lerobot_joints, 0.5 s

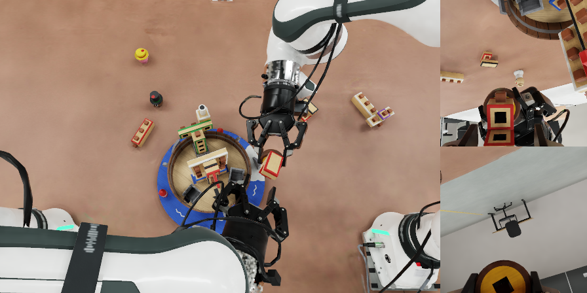R joints -3 29 47 -115 39 82 63, 159 -114 282, -97 13 -20, -19 -92 33, 52. L joints -89 3 -11 -122 67 117 73, 93 -75 333, 78 -29 -55, 43 89 13, 55. Camera 0 1 849, 32 1 -95, 1 -100 0
{"right_j1.pos": -3.5, "right_j2.pos": 29.0, "right_j3.pos": 46.8, "right_j4.pos": -114.9, "right_j5.pos": 38.7, "right_j6.pos": 81.5, "right_j7.pos": 62.9, "right_grip.pos": 59, "left_j1.pos": -88.8, "left_j2.pos": 2.9, "left_j3.pos": -11.4, "left_j4.pos": -122.0, "left_j5.pos": 67.2, "left_j6.pos": 116.6, "left_j7.pos": 72.8, "left_grip.pos": 62}

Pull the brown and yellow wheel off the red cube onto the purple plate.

{"right_j1.pos": -3.0, "right_j2.pos": 32.8, "right_j3.pos": 46.0, "right_j4.pos": -112.6, "right_j5.pos": 36.3, "right_j6.pos": 81.3, "right_j7.pos": 63.0, "right_grip.pos": 14, "left_j1.pos": -87.6, "left_j2.pos": 4.4, "left_j3.pos": -10.2, "left_j4.pos": -122.8, "left_j5.pos": 72.0, "left_j6.pos": 120.6, "left_j7.pos": 69.5, "left_grip.pos": 63}
